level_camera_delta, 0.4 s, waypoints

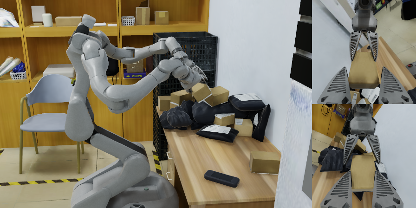R 230 550 1778, 40 53 75, 80 -60 -1, 79. L 227 549 1829, 38 55 -75, -82 57 1, 118. Base. Camera 883, 0 34 94, 100 0 0

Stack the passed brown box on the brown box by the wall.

R523502479505514502460 L482472535497497499460 B500500500
